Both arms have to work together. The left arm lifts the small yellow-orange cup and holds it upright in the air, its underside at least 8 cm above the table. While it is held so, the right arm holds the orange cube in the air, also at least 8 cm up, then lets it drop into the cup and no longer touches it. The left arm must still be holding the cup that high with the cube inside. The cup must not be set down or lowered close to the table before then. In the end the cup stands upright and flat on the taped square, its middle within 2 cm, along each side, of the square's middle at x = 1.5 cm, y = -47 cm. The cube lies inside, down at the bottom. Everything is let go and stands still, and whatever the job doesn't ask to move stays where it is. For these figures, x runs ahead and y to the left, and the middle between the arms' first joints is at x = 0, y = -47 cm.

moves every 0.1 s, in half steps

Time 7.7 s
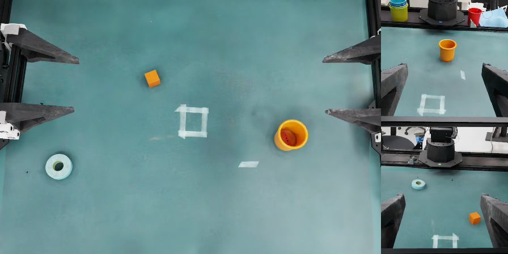C577 R547622294400505501501496600068 L461624293599514499500495400067

R483490507502502496500 L524492498
R469478514505504493500 L548484495498500504500
R433454532508510486500 L594476491497500506500
R404438547510514482500 L627472488497500506500
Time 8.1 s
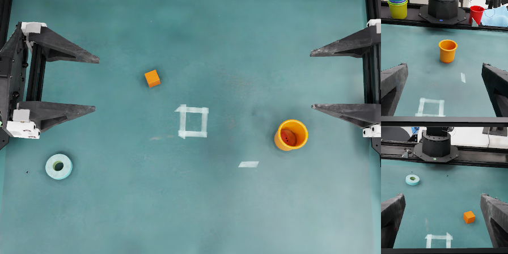C577 R539619296401513504503492600068 L472624294598519500501494400067

R380442561514514476500 L649486485499498505500
R370448567515512475500 L655498479499498505500
R366468571513508471500 L654520477497496506500
R367480573512506470500 L649534478497496506500
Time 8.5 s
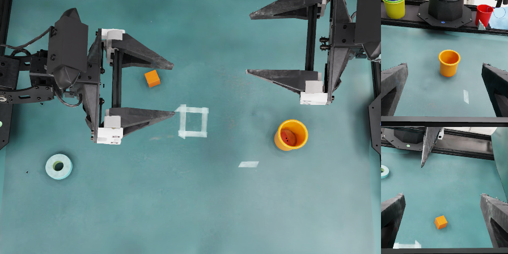C577 R516615307406531512506479598068 L499628292597526503505493400067

R370504576505504469500 L641548480499494505500
R375520575503500470500 L634560480501494506500
R386542574502496468500 L624574478501494506500
R395554573502494468500 L614582477501494506500
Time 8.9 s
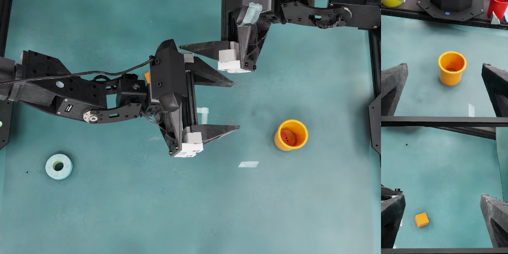C577 R494625319415552512499475597068 L522644291594534508511494401067

R408574565500490468500 L603592479503494505500
R422586557498488469500 L596596478504492507500
R442600543495484468500 L583594479506492506500
R456606535492482467500 L571596479503494505500
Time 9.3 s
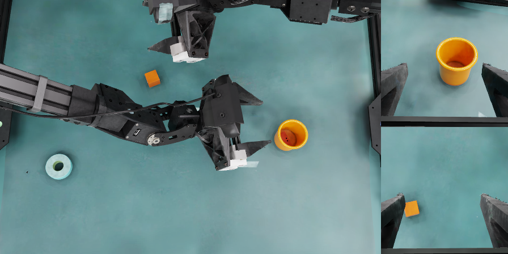C577 R481648327430572504483478596068 L537667290590541515517498401067

R478612518490480467500 L552566479503496501500
R493612504486480469500 L537538483503498498500
R514602487486480471500 L522500482
R525594476485480474500 L515478482
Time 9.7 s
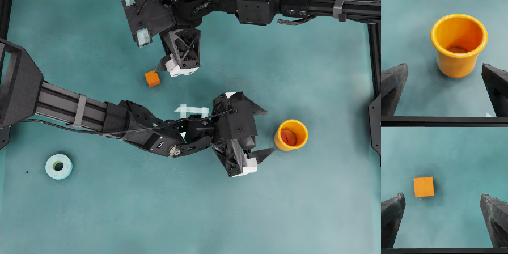C577 R482674326450586489466492594068 L541680290588544518520500402067

R526560478489484481500 L513462486500502493500
R524532481490490487500 L512462484500502493500
R511498491495496496500 L510462482500504493500
R504484500 L510464482500504493500
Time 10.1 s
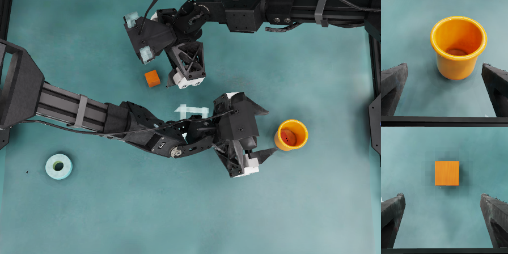C577 R486684322460590482460500592068 L542679290588544518520500402067

R499474503 L507468484501504495500
R496472505 L507470492
R498470504 L504476495
R497470506 L503482501
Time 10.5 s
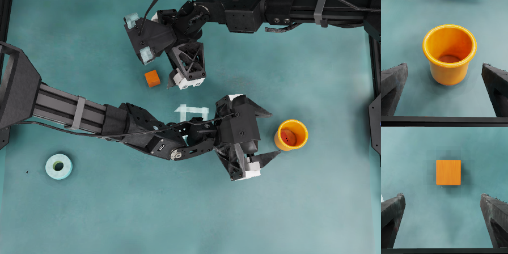C577 R486684322461590482460501592068 L543676288589542517518500402067

R496472505 L501490502
R495472503501500506500 L501494502
R496476505 L501496502
R498480504
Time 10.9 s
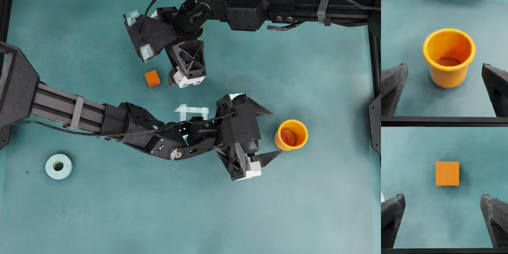C577 R486682322459589482460500592068 L543675288589542517518500402067

R499490503
hold
hold
hold
L510518501
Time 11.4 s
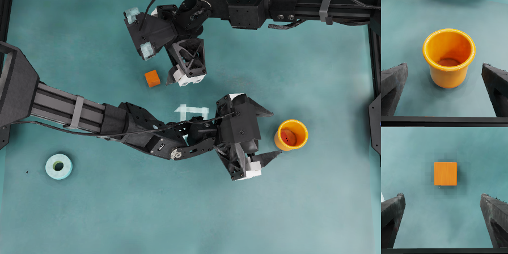C577 R486681323458589482460500592068 L543675288590541517518500402067

L520538498
L536568502
L545588506
R486526496 L550580510
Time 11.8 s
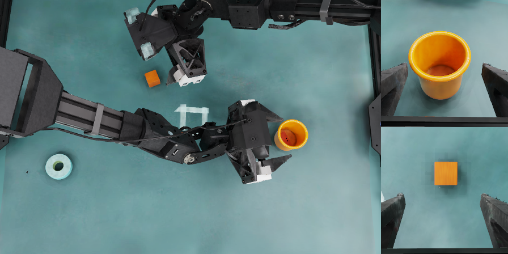C577 R486681323458589482460499592068 L550682287590540516517500401067

R474552495 L549564516
R463574492 L531546517
R462584483 L512536516
R471558482 L501528513
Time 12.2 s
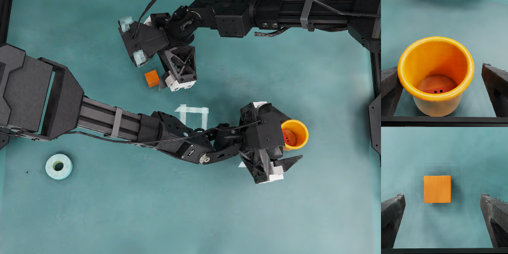C577 R481690323458589483461499592068 L556685287590540516517500401067

R484534484 L497524511
R492520491 L495526512
R493518492 L495526512
R493518492 L497520511
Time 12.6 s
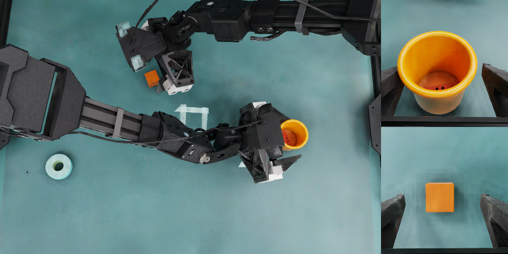C577 R480691322457589483461499592068 L555688288590541516518500402067

R494516494 L498514508
R496510493499500498460 L499506505498498501460
R497508495499500498460 L501498502499500498460
R500504496499500498460 L500500500500500500460
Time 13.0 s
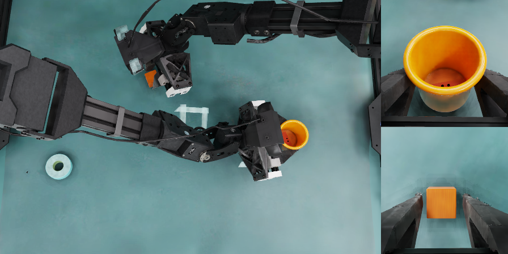C577 R480693321458589482460499592030 L555689289589542516518500402047

R500500500500500500465 L498500501500500500460
R502500499500500500476 L499500498498500501460
R501500502500500500477 L500498500500500500460
R501500502500500500477
R503476501 L494478497
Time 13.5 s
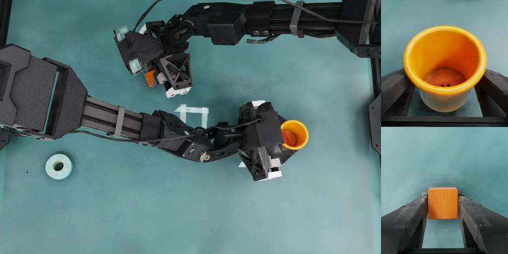C577 R480693321458589482460500592024 L555689289589542516518500402047

R504452502 L486456496
R513406506 L450434490
R520360514 L418418483499504498490
R533332525501502506490 L390414486500508496490
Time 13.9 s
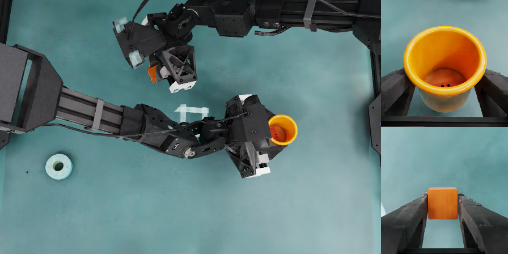C577 R483680320461590481459502591024 L545680290589543517518500402047

R547332533501502506490 L376422487501512497490
R556336532503504505490 L371432508502514499490
R562340524 L371436525502514499490
R563370473 L377444544502514499490
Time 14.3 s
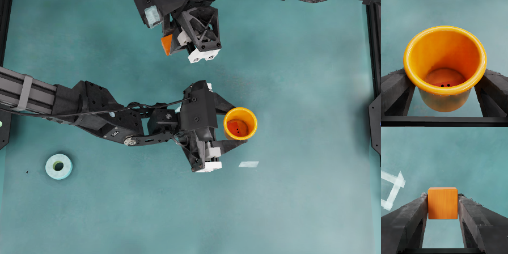C577 R492655324459590482461501592024 L524668290590542509511498401047

R563398426 L383450554502512499490
R555450384 L405464544504512500490
R547490362 L428478531504510502490
R532508384 L457496514504506502490
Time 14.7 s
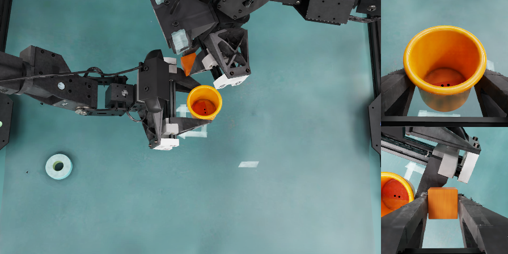C577 R500646307458589483462500592024 L510661297591540504504500400047

R523510408 L478504513
R517508458 L489506502
R509502492 L492506498
R505500504 L492508498
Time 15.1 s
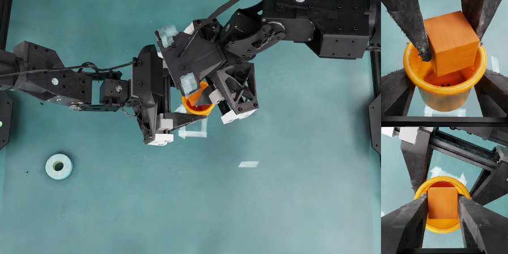C577 R502647297458589482460499592024 L508661298591541504504500400047

R506498506 L495506499
R505498504 L499504498
R505498504
R503500505
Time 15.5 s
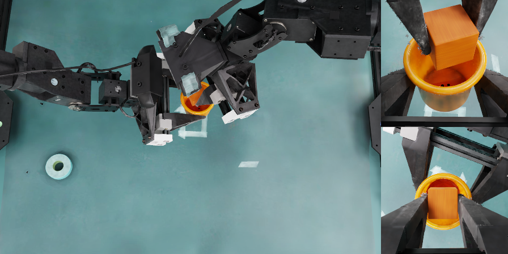C577 R503647297458589483460499592024 L508661298591541504504500400047

R502500503
hold
hold
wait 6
R501498497498498501521
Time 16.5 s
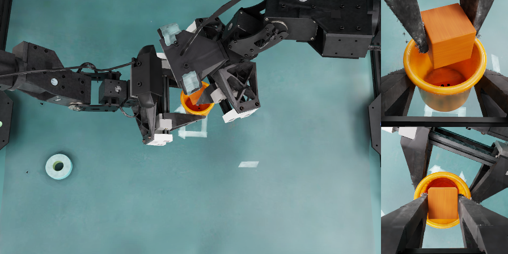C577 R503647298458589483461499592025 L508661298591541504504500400047

R501500497500498500521
R500500500500500500516
hold
hold
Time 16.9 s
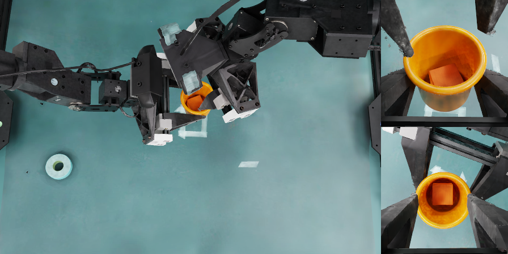C577 R503647298458589482461500592043 L508661298591541504504500400047

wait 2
R509484504
R516466507
R531434514500500500512
R538412522500500500512
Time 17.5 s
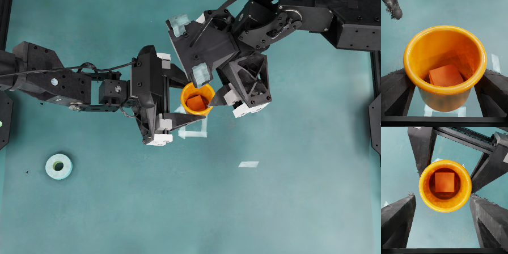C577 R507641299459590482460500592051 L507661298591541504504500400047

R542398524499500503515
R542396524499500503509
R533414518499500503509
R524432509501500502505
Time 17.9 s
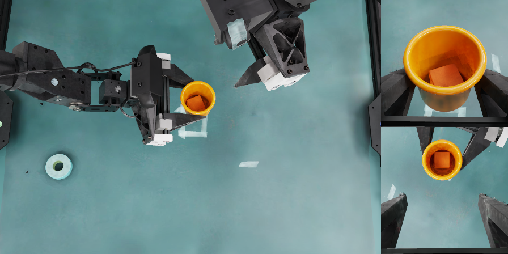C577 R514625303458589482460500592065 L507661298591541504504500400047

R511462503
R501480502
R498492501
R497496502
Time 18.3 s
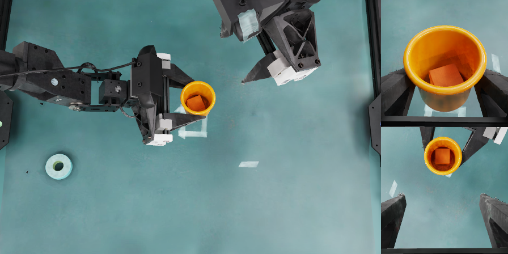C577 R516622303458589483460499592066 L507661298591541504504500400047

R496494500
R496494500
R496498500
hold
hold
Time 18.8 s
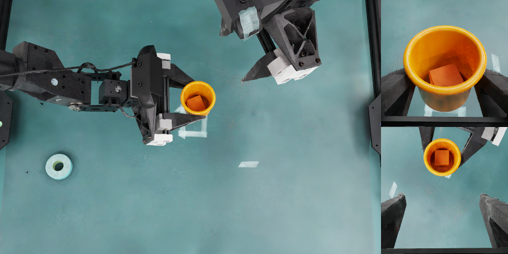C577 R515621303458589483460499592066 L507661298591541504504500400047

hold
hold
R498504501
hold
R499504503
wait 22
L499526498
L500550500
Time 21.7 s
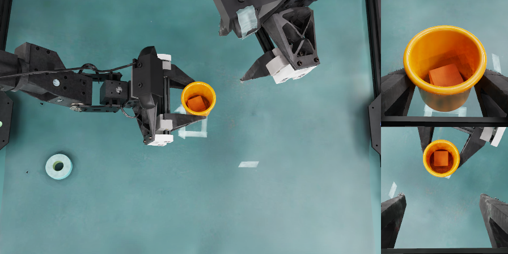C577 R515622303458589483460499592066 L508663298591541504504500400047

L498590501
L497614499
L496608500
L495592499
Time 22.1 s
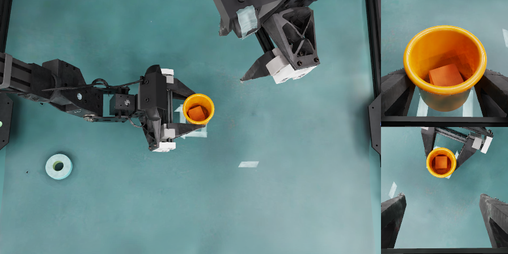C577 R515622303458589483460499592066 L508681298591541504504501400047

L495568499
L495550499
L499524498
L501508497
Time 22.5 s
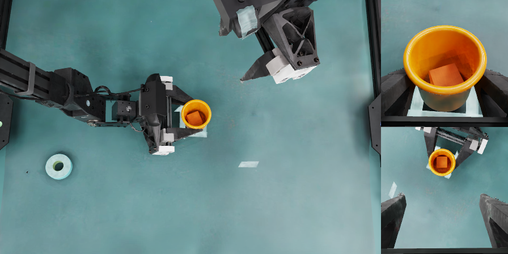C577 R515622303458589483460499592066 L507689299591541504504501400047

hold
L501504497
L501504497
hold
L501502497498502501521
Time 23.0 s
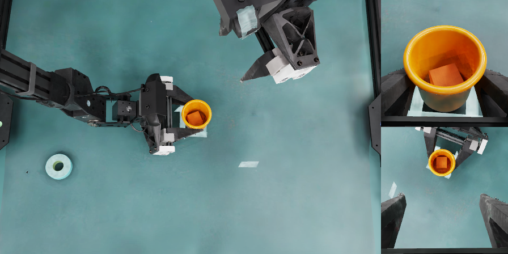C577 R515622303458589483460499592066 L508689298591541504504500400048

L499504498499502503521
L499502498499500503518
hold
L501494502
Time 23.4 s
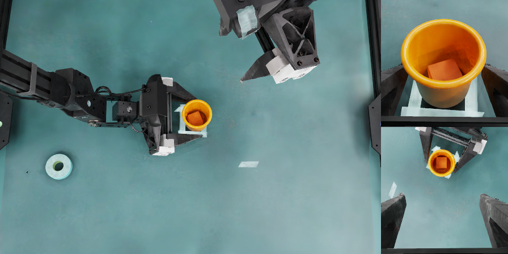C577 R515622303458589483460499592066 L507690298591542504504500400067

L501494502
L502494499
L483490498
L465486500
L433468497
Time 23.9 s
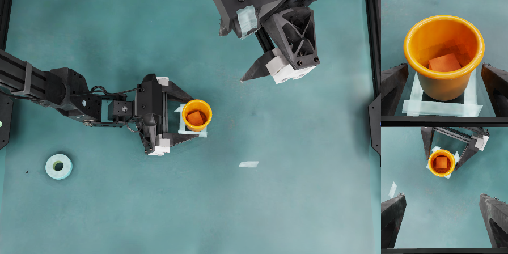C577 R515622303458589483460499592066 L504689298591542504504500400067

L412454496
L413434498
L422422497
L440434496
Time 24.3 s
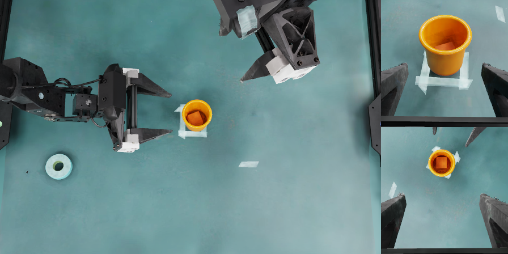C577 R515622303458589483460499592066 L491676298591540504504500400067

L453452495
L472480496
L483498498
L490506499
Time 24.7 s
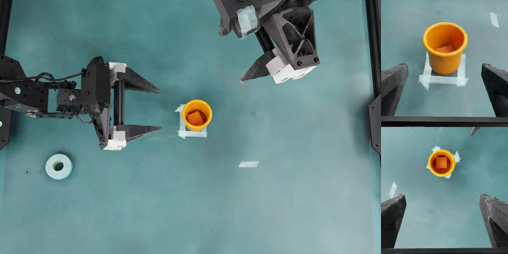C577 R515622303458589483460499592066 L487670298591540504505499400067

L491510496
L492510498
L490510499
L495506499
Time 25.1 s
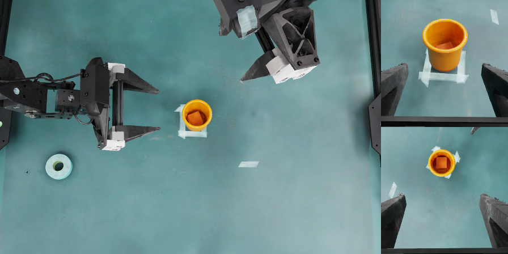C577 R515622303458589483460499592066 L487671298591541504505499400067

L496506498
hold
hold
hold
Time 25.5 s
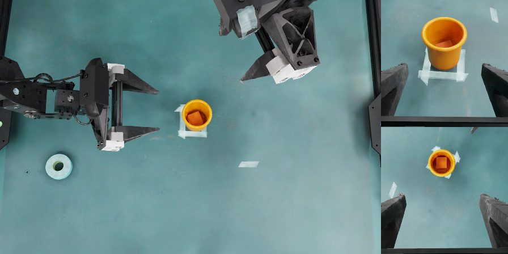C577 R515622303458589483460499592066 L486671297591542504504500400067

hold
hold
hold
hold
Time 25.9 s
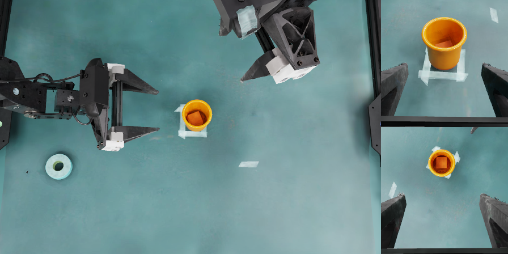C577 R515622303458589483460499592066 L486671297591541504504500400067

hold
hold
hold
hold
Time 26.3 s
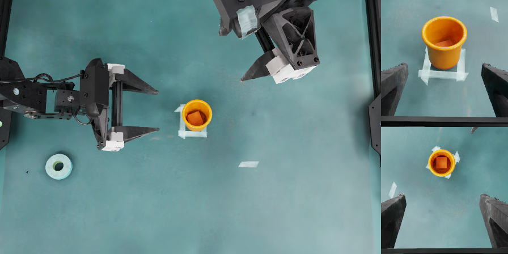C577 R515622303458589483460499592066 L486672297591542504504500400067

done
